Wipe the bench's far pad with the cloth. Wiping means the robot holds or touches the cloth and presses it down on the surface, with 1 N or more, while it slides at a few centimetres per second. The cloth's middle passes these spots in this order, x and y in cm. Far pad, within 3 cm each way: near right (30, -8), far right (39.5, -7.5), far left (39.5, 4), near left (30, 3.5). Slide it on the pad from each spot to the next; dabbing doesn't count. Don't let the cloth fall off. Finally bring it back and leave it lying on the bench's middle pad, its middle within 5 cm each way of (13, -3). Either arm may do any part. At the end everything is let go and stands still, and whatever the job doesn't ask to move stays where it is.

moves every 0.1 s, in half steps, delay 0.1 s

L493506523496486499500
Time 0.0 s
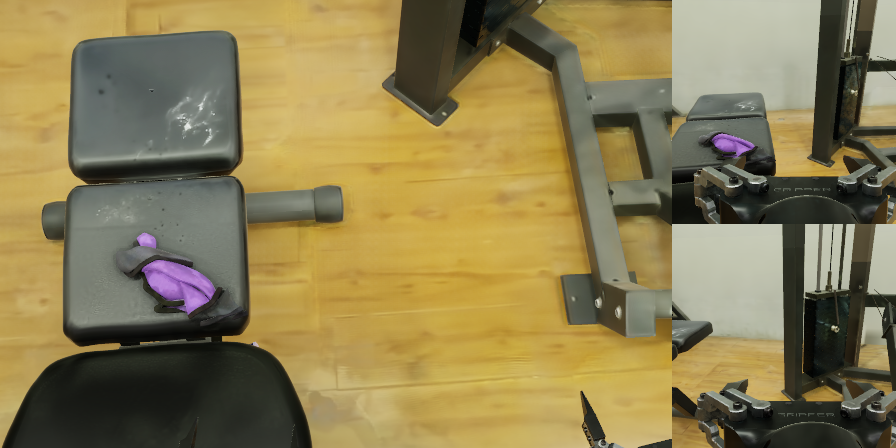C565 R571742324479525594598502522104e607720162 L476747315511529595599496489104e470720150

L487514546494472498500
L492512561495468496500e525552569
L490516560493470495500e514550576
L492516559493472495500
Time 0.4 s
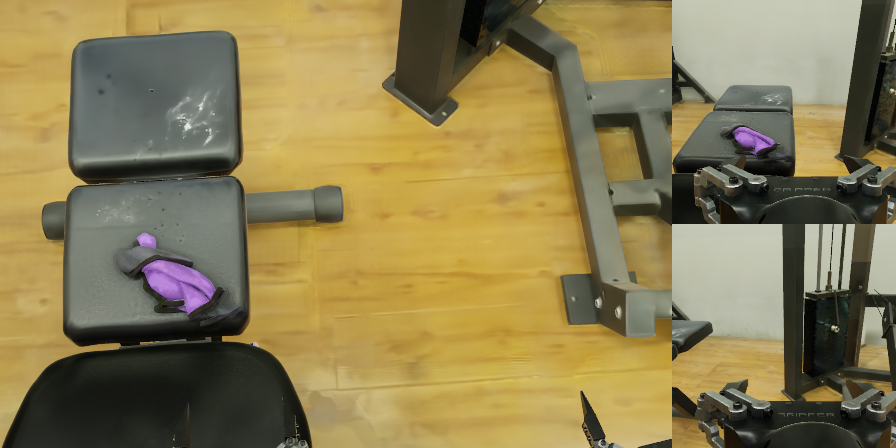C565 R571742324479525594598502522104e607720162 L472750323493533594599495510104e476727159

Re500500500 L498510538497482497500e511530554
L498512538497482497500e503528559
Re500500500 L494510526496488500500e491518541
Re500500500 L509502516e480510524
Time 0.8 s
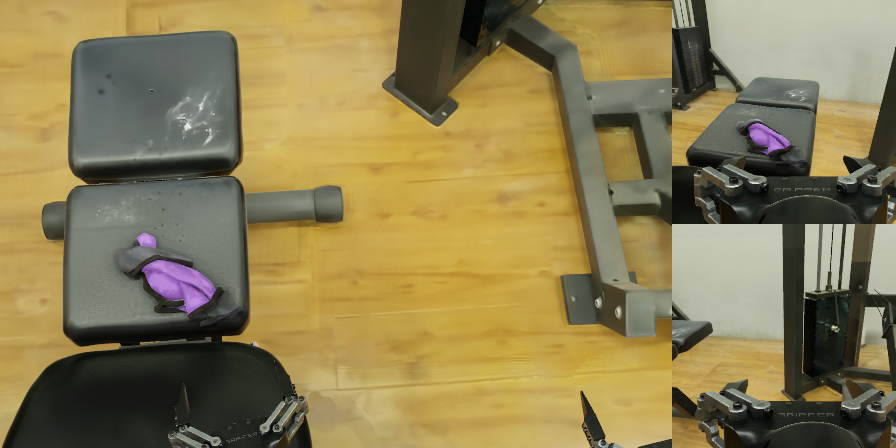C565 R571742324479525594598502522104e607720162 L469752331479536591597494525104e479734171

Re500500500 Le463500507
L493508523498486499500
Re500500500 L493508523498486499500e499516542
L498512538495484496500e508520563
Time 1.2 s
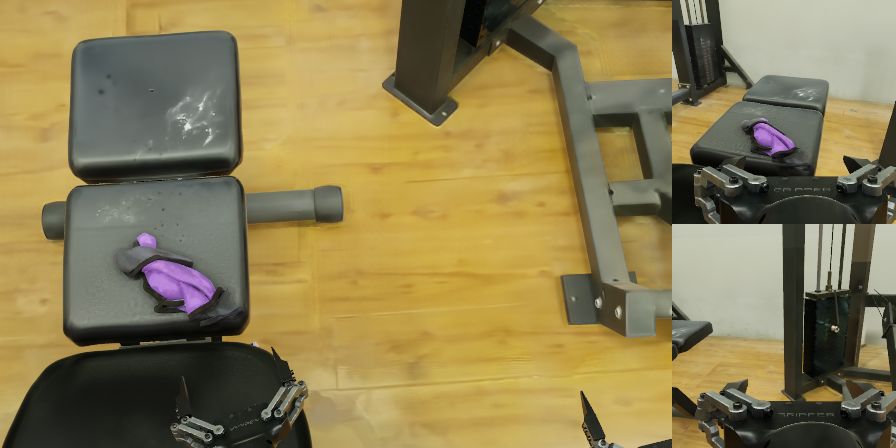C565 R571742324479525594598502522104e607720162 L468753333474537589595494530104e477736176

L482518547492474499500
L488520560493468495500
Re500500500 L495516536497482497500e506512567
L491516535496482499500e491510567
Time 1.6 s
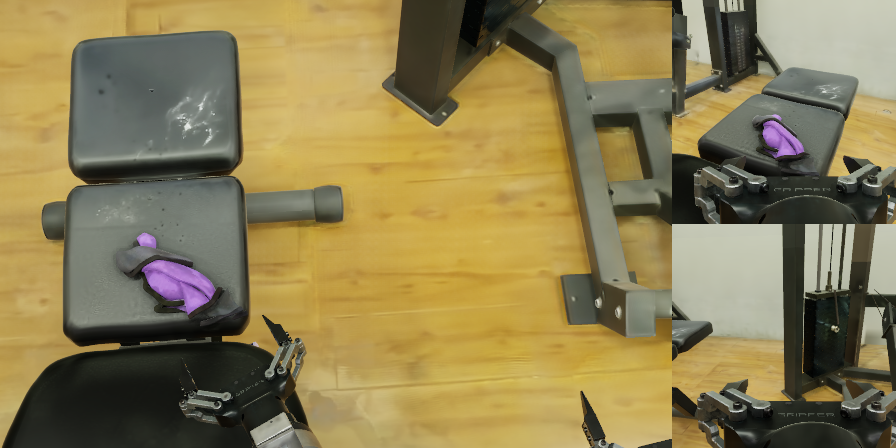C565 R571742324479525594598502522104e607720162 L465756341460542582588493547104e485740191

Re500500500 L487510523495488502500e486506548
Re500500500 L506502517e480502529
L490512522496486499500
L491510522498486499500
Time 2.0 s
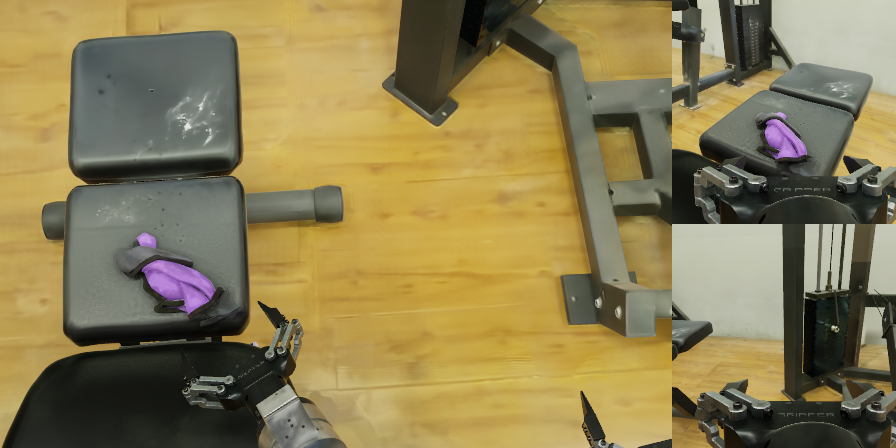C565 R571742324479525594598502522104e607720162 L463759346453544576583494555104e481741201

L490514531496484499500e494500560
L477520526494480500500e483498566
Re500500500 L490506526497490501500e481498550
L497508520498490499500
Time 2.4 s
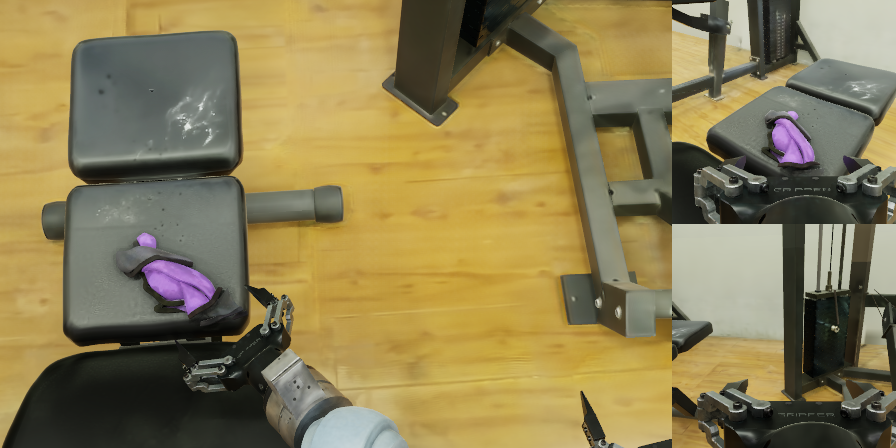C565 R571742324479525594598502522104e607720162 L460762350445547569576495565104e482741212

L493508512498492499500
L492510514498492499500e477496536
L485512511498490499500e463494539
L487506517497492501500
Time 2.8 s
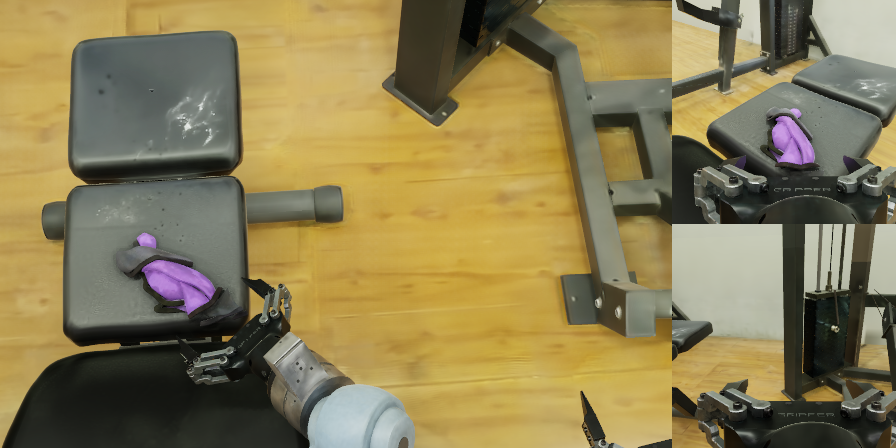C565 R571742324479525594598502522104e607720162 L458764353441549564571495570104e480740218

L492506514497492501500
L492510510498492499500e485492533
L490510509498492499500e477492532
L489504511499492502500
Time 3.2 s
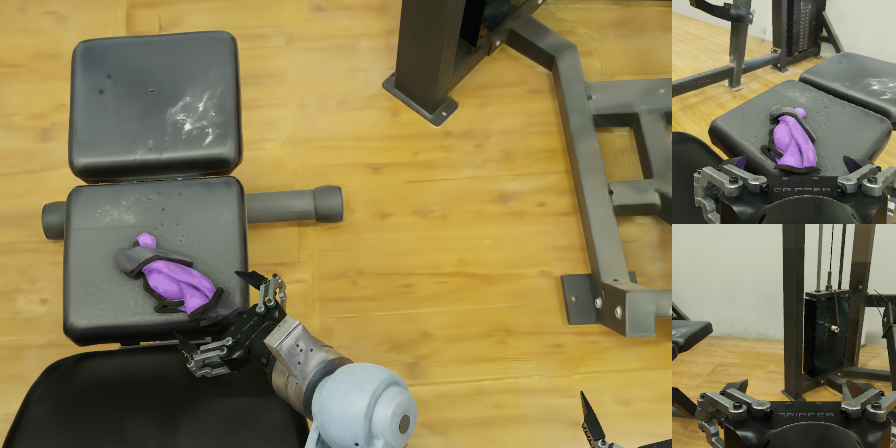C565 R571742324479525594598502522104e607720162 L456766355437550560567495574104e477739224

L496504509
L500504504
Le488498508
Le488498508
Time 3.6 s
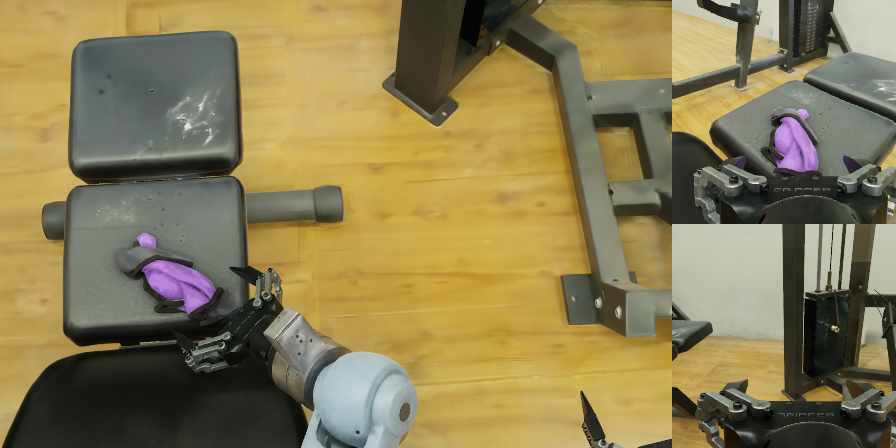C565 R571742324479525594598502522104e607720162 L455767356435550558565496576104e476738227

L499498502
L500500500
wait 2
L497506501498500499495
L492510503500500500495
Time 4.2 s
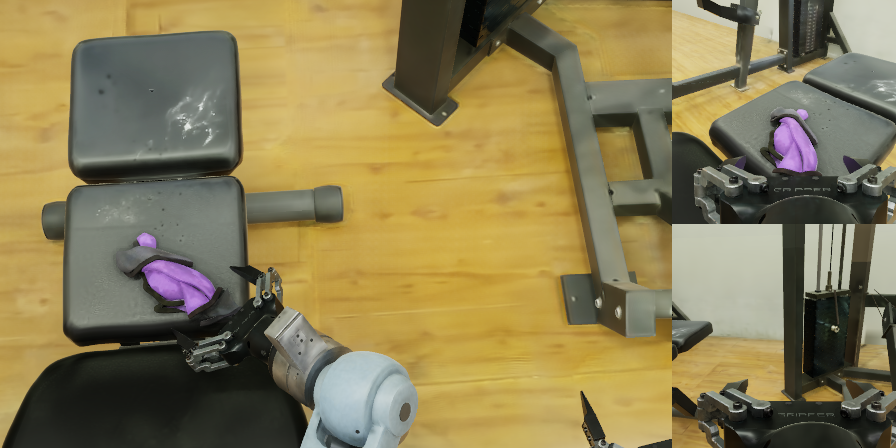C565 R571742324479525594598502522104e607720162 L455767356435550558565496576103e475738228

L492506503
L493508502500498500495
L493510502e477496508
L493508502e475494510
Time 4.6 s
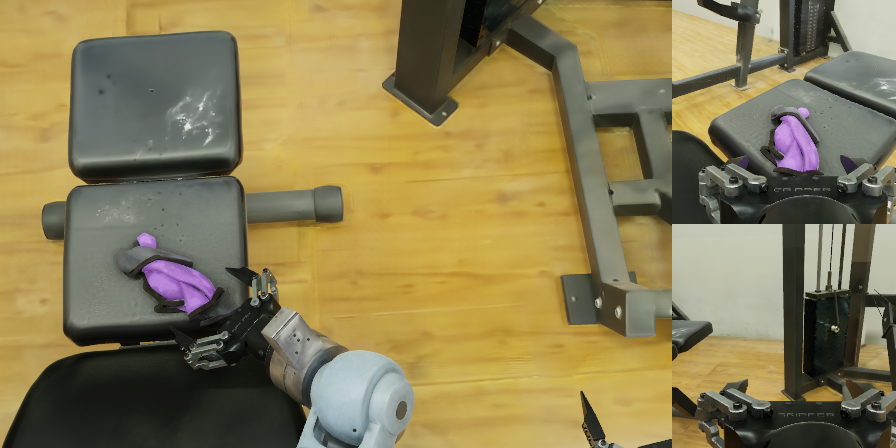C565 R571742324479525594598502522104e607720162 L454768356435550558565496576098e475738228

L492506503499500502495
L497510503
L497510501
L497510501500500500495
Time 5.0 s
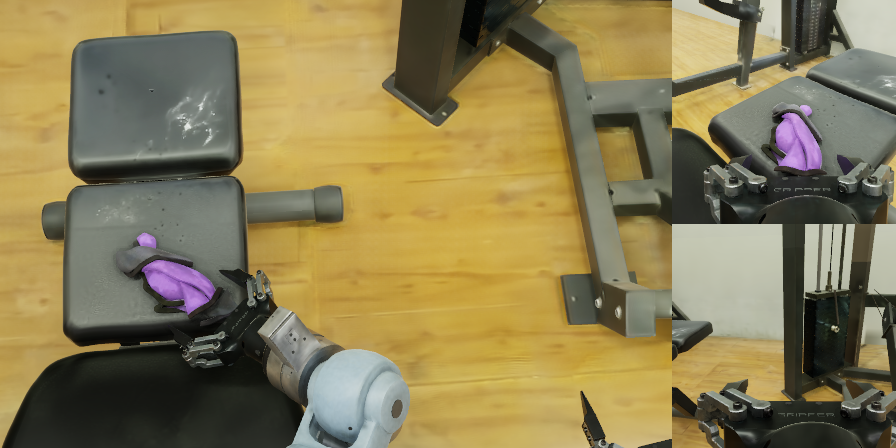C565 R571742324479525594598502522104e607720162 L453770357435550557564496577092e471737230

L497512501500500500495
L498510499e483496504
L500510500e481496504
L499510502
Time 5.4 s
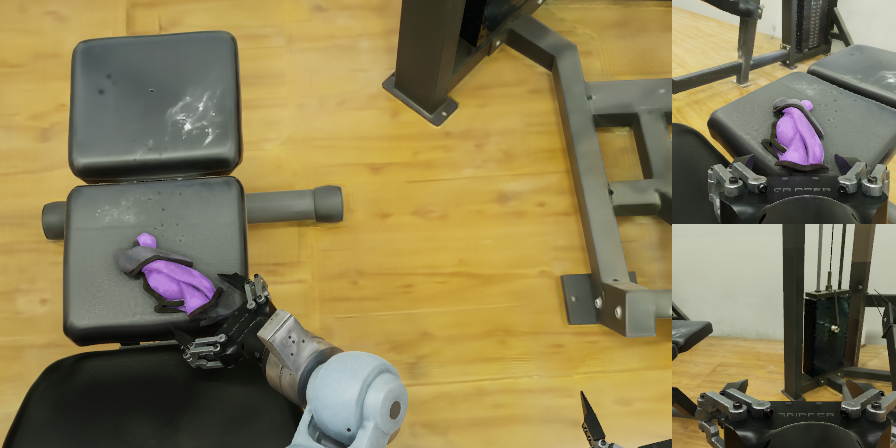C565 R571742324479525594598502522104e607720162 L453772357435550557564496577087e470737230

L500512500
L500514500
L500516500
L500500500
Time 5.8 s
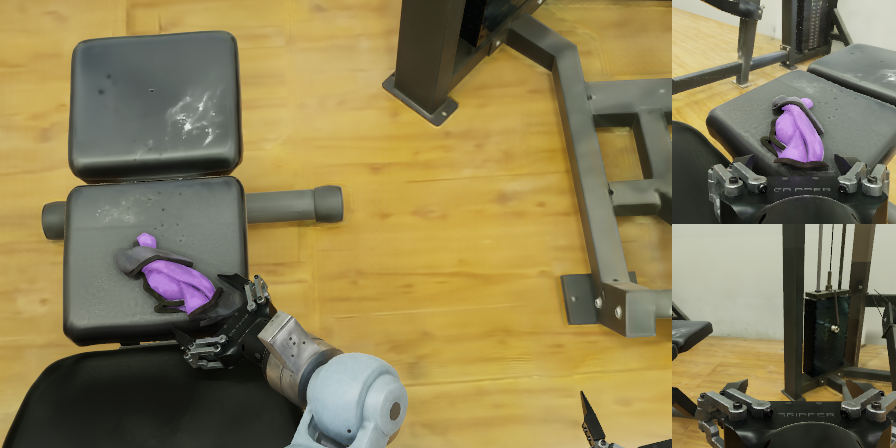C565 R571742324479525594598502522104e607720162 L452774357435549557564496577087e469737230

L500500500500500500500
hold
hold
L500490500512500490494
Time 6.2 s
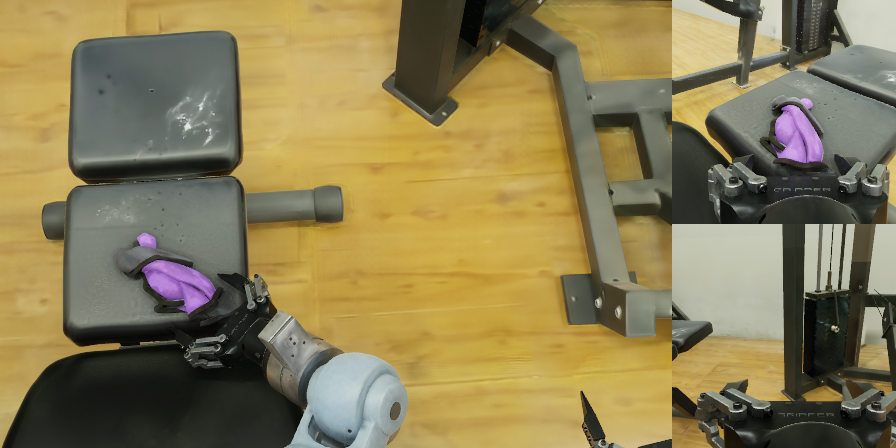C565 R571742324479525594598502522104e607720162 L452774357435549557564495577087e469737230

L500476500522500481494
L497480497516500487460
L497490497506500496460
L499500497501500498460
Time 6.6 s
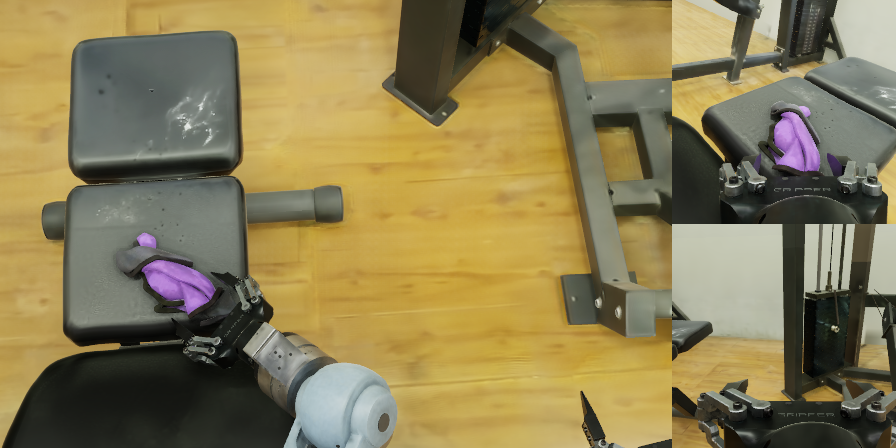C565 R571742324479525594598502522104e607720162 L453770358439548562563483575064e468738227

L498500499500500500460
L497506497500498500460
L498514495498498499464
L497520490496498500479
